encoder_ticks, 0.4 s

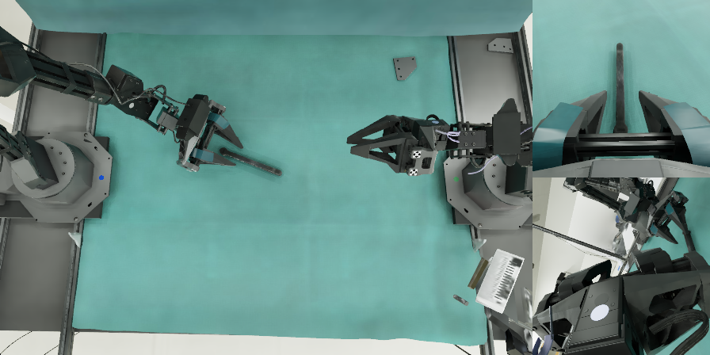R joints -11 -25 71 -18 -48 61, 23 -129 219, -1 100 -4, 66 -2 -75, 32. L joints 30 12 55 66 -48 -25, 53 97 41, -32 -80 -50, -93 36 2, 38. Camera -159 24 784, 21 0 -98, 1 -100 0
1922,1765,2861,1846,1502,2746,32,2387,2187,2677,2795,1498,1769,38

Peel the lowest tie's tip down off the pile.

1926,1767,2862,1849,1494,2744,31,2384,2226,2666,2764,1493,1807,37
